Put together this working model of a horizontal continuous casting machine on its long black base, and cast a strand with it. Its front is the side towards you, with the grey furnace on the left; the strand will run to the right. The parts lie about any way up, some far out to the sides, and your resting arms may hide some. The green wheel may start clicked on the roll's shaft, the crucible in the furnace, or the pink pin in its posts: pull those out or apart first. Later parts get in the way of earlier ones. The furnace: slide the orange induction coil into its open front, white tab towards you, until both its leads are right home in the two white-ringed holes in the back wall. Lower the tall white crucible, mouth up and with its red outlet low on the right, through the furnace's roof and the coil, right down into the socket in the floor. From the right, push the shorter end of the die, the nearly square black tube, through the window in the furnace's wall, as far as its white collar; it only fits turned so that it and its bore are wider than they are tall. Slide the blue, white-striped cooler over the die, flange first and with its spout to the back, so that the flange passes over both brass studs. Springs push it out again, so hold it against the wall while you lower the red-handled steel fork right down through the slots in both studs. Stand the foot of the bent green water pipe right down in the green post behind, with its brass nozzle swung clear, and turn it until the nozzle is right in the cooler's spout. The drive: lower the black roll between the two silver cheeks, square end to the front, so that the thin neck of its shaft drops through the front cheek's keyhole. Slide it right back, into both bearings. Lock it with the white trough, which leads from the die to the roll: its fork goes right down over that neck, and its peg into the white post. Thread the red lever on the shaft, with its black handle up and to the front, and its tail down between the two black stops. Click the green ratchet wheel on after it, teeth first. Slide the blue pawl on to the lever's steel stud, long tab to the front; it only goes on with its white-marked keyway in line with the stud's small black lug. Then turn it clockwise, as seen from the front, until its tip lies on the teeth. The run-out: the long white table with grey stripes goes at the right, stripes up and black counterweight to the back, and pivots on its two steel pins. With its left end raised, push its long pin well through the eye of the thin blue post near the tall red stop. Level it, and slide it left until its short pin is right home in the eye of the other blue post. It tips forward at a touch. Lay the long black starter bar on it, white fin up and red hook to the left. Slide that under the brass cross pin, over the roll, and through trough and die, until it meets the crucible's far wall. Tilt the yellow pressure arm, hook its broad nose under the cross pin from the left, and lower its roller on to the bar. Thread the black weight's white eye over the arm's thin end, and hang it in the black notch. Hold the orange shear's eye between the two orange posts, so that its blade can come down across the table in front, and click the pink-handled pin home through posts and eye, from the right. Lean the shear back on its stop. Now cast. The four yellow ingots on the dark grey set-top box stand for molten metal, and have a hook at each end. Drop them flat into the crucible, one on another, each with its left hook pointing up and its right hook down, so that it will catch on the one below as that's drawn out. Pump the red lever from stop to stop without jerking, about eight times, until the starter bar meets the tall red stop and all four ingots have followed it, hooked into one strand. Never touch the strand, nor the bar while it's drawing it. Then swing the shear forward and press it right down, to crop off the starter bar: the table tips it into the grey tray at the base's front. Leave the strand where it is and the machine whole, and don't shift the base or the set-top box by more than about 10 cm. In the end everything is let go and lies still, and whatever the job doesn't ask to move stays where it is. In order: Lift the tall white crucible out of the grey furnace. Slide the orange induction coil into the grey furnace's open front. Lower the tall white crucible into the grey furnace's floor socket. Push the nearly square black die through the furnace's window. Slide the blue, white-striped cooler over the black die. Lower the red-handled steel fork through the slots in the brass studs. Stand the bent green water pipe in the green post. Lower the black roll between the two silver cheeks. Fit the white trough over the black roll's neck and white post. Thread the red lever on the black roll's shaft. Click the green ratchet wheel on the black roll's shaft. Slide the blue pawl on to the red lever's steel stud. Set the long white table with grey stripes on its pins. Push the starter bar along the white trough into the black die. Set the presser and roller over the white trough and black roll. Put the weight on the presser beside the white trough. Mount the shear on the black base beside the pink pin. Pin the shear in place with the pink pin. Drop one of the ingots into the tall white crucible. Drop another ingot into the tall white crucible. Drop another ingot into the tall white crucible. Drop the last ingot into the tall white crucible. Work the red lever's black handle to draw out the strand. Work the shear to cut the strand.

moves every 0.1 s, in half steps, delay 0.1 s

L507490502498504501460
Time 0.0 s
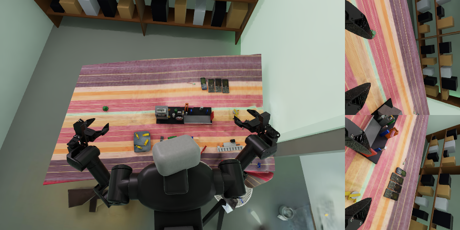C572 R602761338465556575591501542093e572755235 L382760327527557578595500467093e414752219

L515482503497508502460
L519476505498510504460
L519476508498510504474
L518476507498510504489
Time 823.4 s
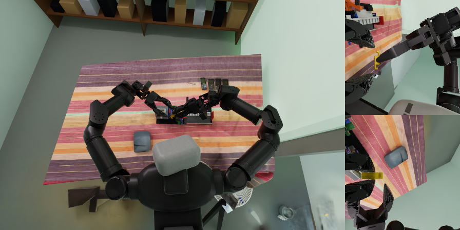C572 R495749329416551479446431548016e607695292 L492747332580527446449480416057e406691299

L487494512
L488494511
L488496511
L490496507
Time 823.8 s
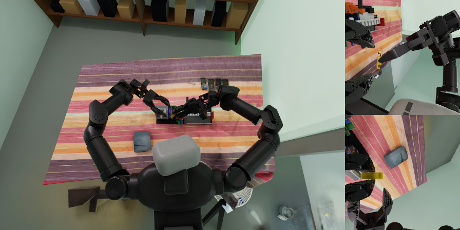C572 R495749329416551479446431548016e607695292 L489746334580527446450481416057e406691299

L493496508
L493496508
L492496509
L492496506
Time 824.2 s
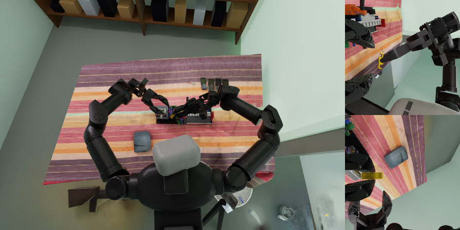C572 R495749329416551479446431548016e607695292 L487745336580527446450480416057e406691299

L495496506
L495496506
L493496508
L493496508
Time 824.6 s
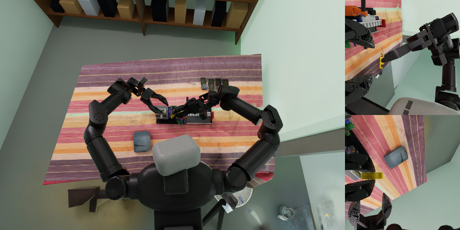C572 R495749329416551479446431548016e607695292 L485745337580527446450480416057e406691299

L493496508
L494496505
L495496504
L498498504
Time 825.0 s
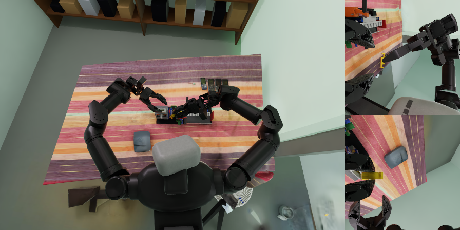C572 R495749329416551479446431548016e607695292 L484744337580527446450480416057e406691299

L498498504
hold
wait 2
R495500504497504500490 L494508499500494500500
R492500506495508496490 L488518497501490502500
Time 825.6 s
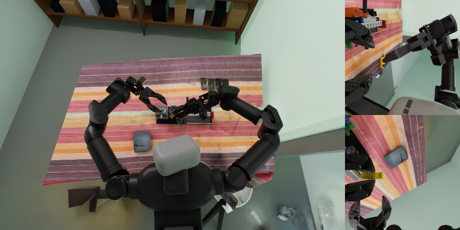C572 R494749329416551479446431549016e607694292 L484744338580527447451481415057e405691299

R490502507492510493490 L480524490502488503500
R491502504492510493490 L480522490502488503500
R492504503494510492490 L480522490501488502500
R496502501495506494490 L487516492501492502500
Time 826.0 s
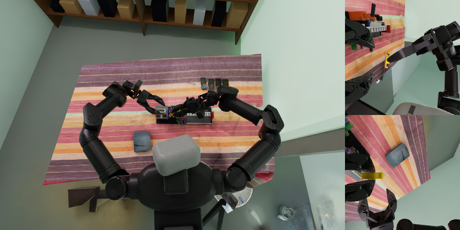C572 R492749331417553483448436556016e608693291 L481749337584529455459481411057e400691296

R494502502495506496490 L486518491501492502500
R493504508494508495490 L486520491502490503500
R492504506492508493490 L480524490502488503500
R491502504494508492490 L481522492502488503500
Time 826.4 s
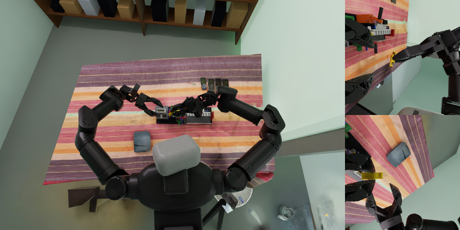C572 R491749333418555486449440562016e608692291 L478753336587531462466482408057e395691292

R491502502494508492490 L481524492502488503500
R493502500494506495490 L486518491501490502500
R494502502494508495490 L486518491500490503500
R492504503494508495490 L484520492502490503500
